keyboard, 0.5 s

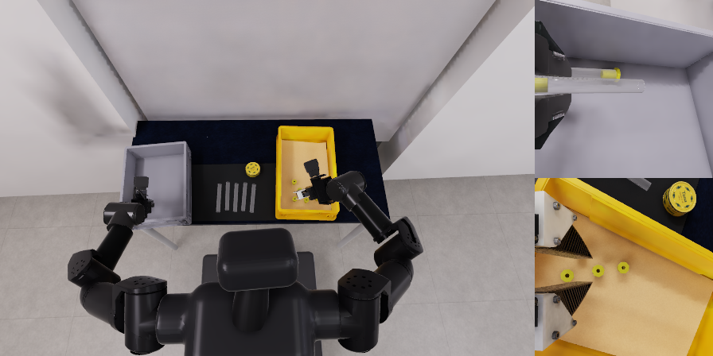R 181 1283 486, -14 93 35, 93 0 37, 35. L -565 1315 446, -35 81 46, 93 34 11, 19. Camera 1385, 1 92 39, 100 -1 0

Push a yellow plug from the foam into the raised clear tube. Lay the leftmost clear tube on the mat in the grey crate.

R> d1 L> a3 f41 x10
